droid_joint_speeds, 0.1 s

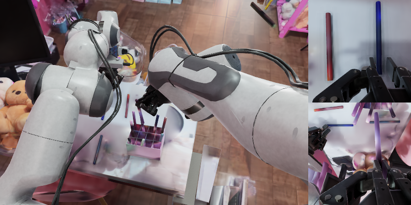R joints 60 -14 -27 -141 50 146 -100, 417 102 290, 6 66 -75, -100 -1 -8, 9. L joints -3 61 17 -60 -15 90 5, 629 317 30, -48 -7 -87, -12 99 -1, 24. Camera -89 -66 969, 60 15 -79, 24 -97 0

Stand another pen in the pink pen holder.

[0.03, 0.07, -0.04, 0.00, 0.10, -0.01, -0.14, 1.00, 0.01, 0.04, -0.01, 0.00, 0.00, 0.05, 0.00, 0.73]
